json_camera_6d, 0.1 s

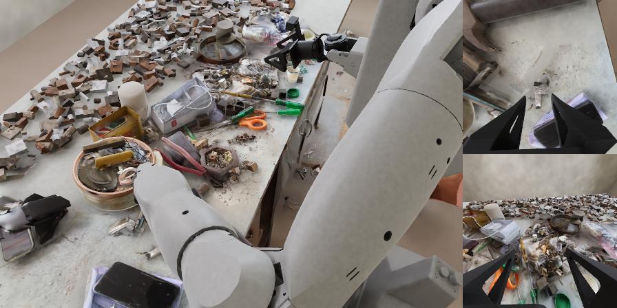R 136 -325 1252, -81 -9 58, 49 -65 58, 89. L -155 200 964, 4 65 75, 54 62 -57, 45. Camera 904, 0 -67 -74
{"right": {"position": [0.136, -0.325, 1.252], "rotation": [-0.321, -0.754, -0.573, 0.489, -0.650, 0.582], "gripper": 0.089}, "left": {"position": [-0.155, 0.200, 0.964], "rotation": [0.841, -0.430, 0.328, 0.539, 0.622, -0.568], "gripper": 0.045}}

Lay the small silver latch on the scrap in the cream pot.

{"right": {"position": [0.136, -0.325, 1.252], "rotation": [-0.321, -0.754, -0.573, 0.488, -0.650, 0.582], "gripper": 0.089}, "left": {"position": [-0.156, 0.201, 0.966], "rotation": [0.845, -0.424, 0.325, 0.533, 0.628, -0.567], "gripper": 0.046}}
